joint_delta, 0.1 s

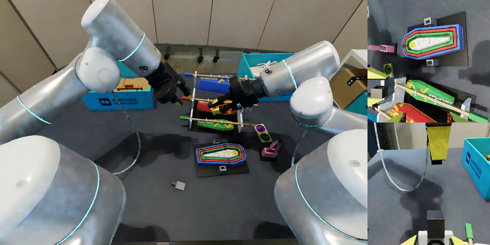R joints -85 96 -21 126 -54 39 11, 592 -98 239, 1 82 -58, 100 -2 0, 29. L joints 72 75 0 124 82 15 41, 606 15 277, 0 -58 -82, 0 82 -58, 40. Camera 141 35 736, 61 -2 -79, -3 -100 0

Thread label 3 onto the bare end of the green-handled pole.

R505481496505491519515471
